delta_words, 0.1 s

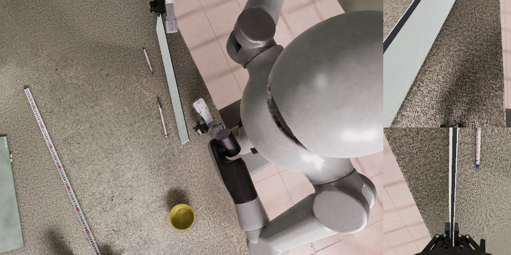R -127 843 603, -24 97 8, -95 -22 -22, 5. L 41 981 177, -33 84 44, 81 0 59, 21. Camera 996, 0 99 16, 100 0 0

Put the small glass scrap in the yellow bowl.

R right 0 tipaway 0 close 5 L right 2 up 5 away 1 tipaway 0 close 21
